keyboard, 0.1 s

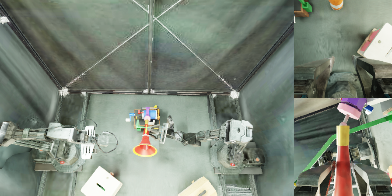R 7 1063 335, -98 0 22, -6 96 -29, 28. L -239 1008 234, 30 95 0, 0 0 -100, 32. Camera 1245, 1 89 45, 100 -1 0

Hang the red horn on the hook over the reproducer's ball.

R> x28 L> x1
